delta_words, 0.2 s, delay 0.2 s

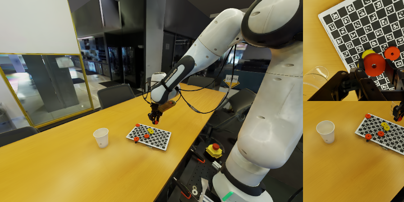R 43 454 619, 0 100 4, -72 2 -69, 37. Camera 591, 1 43 90, 100 -3 0

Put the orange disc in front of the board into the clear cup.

R right 11 up 20 away 70 tipnear 2 close 37
